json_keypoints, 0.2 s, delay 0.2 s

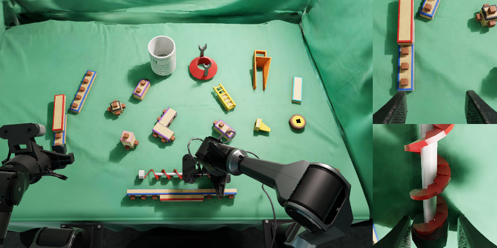R 185 -123 15, -1 -26 -96, 100 -1 -1, 36. L 207 315 200, 61 5 -79, 8 -100 0, 48. Camera 0 0 851, 38 -2 -92, -2 -100 1
{"right": {"points": [186.2, -91.1, 130.6, 156.8, -122.6, 15.0, 213.2, -123.2, 14.6]}, "left": {"points": [133.8, 308.8, 295.1, 209.4, 281.4, 199.8, 204.0, 348.8, 200.1]}}

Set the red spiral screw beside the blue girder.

{"right": {"points": [186.3, -92.1, 131.9, 162.7, -122.8, 16.0, 208.7, -122.9, 15.8]}, "left": {"points": [133.7, 308.8, 295.0, 209.4, 281.1, 199.8, 203.9, 349.1, 200.0]}}
